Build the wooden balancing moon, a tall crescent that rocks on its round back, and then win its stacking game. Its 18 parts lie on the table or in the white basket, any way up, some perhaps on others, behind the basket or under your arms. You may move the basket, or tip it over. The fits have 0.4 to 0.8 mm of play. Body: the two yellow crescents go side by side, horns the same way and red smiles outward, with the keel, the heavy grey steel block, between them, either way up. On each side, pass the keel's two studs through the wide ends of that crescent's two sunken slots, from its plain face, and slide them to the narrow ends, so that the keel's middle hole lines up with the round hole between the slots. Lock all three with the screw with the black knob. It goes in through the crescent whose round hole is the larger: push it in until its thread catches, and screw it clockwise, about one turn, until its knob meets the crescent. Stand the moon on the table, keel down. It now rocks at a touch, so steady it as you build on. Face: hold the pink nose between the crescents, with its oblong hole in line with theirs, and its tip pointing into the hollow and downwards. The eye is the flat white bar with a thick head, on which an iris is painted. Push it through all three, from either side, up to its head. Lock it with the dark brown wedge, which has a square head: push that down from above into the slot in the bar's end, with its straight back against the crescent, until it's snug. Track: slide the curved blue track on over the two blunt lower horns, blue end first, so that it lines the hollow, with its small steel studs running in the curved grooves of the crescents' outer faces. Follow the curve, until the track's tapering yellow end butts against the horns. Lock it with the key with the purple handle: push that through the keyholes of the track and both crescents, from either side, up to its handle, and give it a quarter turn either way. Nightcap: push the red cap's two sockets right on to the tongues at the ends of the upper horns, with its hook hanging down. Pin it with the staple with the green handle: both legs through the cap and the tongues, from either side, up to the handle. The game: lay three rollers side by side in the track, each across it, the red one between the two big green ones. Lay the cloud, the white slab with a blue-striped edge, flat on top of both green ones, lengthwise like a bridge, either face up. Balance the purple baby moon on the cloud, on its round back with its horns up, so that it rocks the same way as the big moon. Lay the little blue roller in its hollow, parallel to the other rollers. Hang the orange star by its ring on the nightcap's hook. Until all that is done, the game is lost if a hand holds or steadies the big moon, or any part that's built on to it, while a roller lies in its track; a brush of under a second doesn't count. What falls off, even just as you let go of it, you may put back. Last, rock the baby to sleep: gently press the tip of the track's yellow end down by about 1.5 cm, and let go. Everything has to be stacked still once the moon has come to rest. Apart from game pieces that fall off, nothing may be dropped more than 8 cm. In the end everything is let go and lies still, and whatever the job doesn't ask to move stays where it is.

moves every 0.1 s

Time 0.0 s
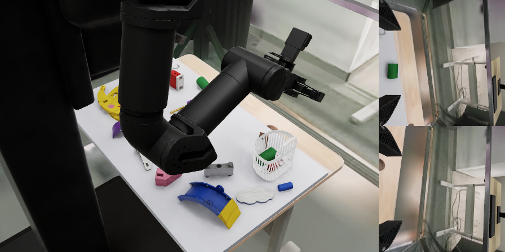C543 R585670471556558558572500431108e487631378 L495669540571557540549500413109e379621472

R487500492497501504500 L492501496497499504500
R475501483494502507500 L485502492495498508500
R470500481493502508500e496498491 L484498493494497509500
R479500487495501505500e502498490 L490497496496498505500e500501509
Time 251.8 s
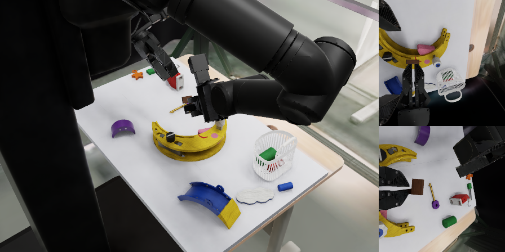C543 R504694476474569568593499536009e551595372 L492678484561569460526435429108e383624488

L500501502
hold
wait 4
L501503499499500501477
L503506497499500500477
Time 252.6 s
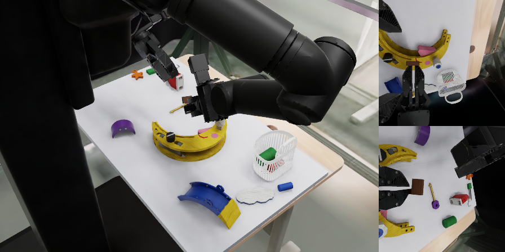C543 R504694476474569568593499536009e551595372 L492679484560569460527435429099e383624489

L506506495500499500460e496497510
L504507495500500500467e496496512
L503508494499501500460
L505508496500500500468
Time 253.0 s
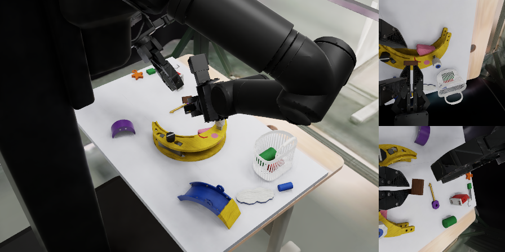C543 R504694476474569568593499536009e551595372 L494682483560569460527435429058e383623491

L506507496500499500471
L507507494500500500483e502500505
L508508494500500500492e503501506
L506508495
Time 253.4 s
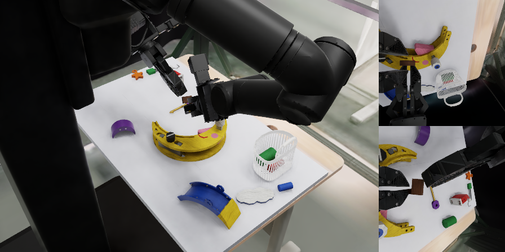C543 R504694476474569568593499536009e551595372 L496685481560569460527435429029e384624492

L505506496
L505504496
L505504496
L506504496
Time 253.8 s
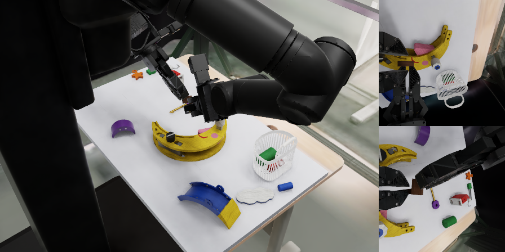C543 R504694476474569568593499536009e551595372 L498687480560569460527435429029e385625492

L506504497
L506504497
L504503498
L502501498
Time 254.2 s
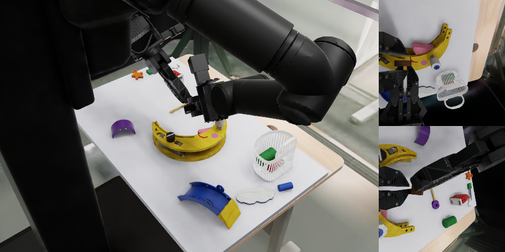C543 R504694476474569568593499536009e551595372 L499689478560569460527435429029e387625492

L501500500
hold
L501500500500500500471
L501500500500500500471
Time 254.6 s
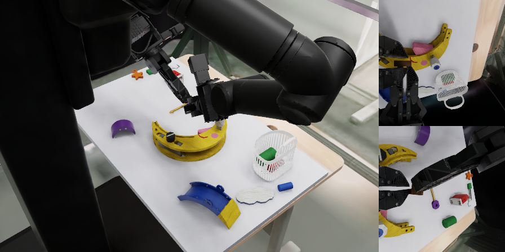C543 R504694476474569568593499536009e551595372 L499689478560569460527435429015e387625492

L501499499500500500480
L501500500500500500490
L501500500500500500490
L501500500500499499490
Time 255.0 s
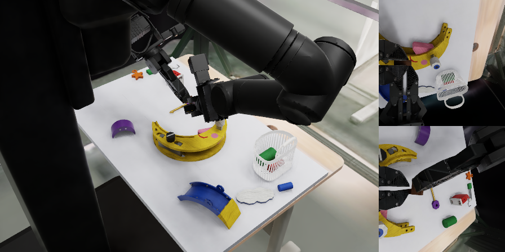C543 R504694476475569568593499536009e551595372 L500689478560569460527435429011e387626492

hold
hold
hold
hold
R499500500501500500518
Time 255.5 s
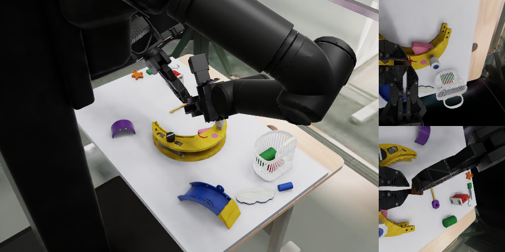C543 R504694476475569568593499536009e551595372 L500689478561568460527435429011e386625492

R499500500501500500518
R499500499500500500514
R500502498499500500506
R501502498
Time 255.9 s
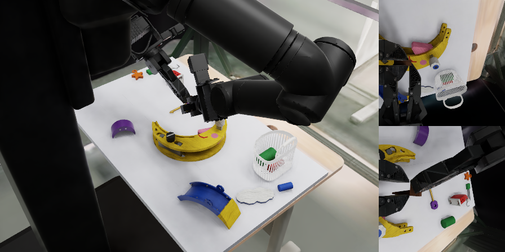C543 R504693476474568568593499536025e551595372 L500689478561569460527435429011e386625491

R501502498
R502502498
R502502498
R502502498
R502502498
R502502498
R502502499
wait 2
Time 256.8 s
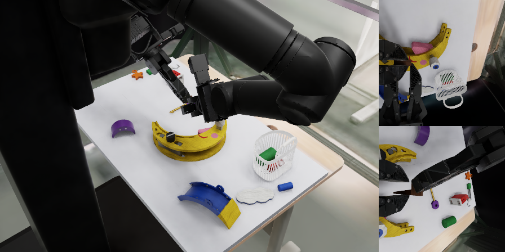C543 R504694476474569568593499536025e551594371 L500689478561569460527435429011e386625491

R503492492
R506485484
R511473472
R514464465
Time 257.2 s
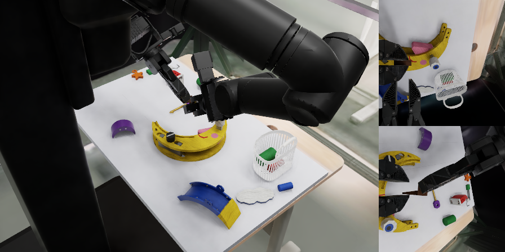C543 R507686467474569568593500536025e551588364 L500689478561569460527435429011e386625491

R510477477
R504492494
R499498501
hold
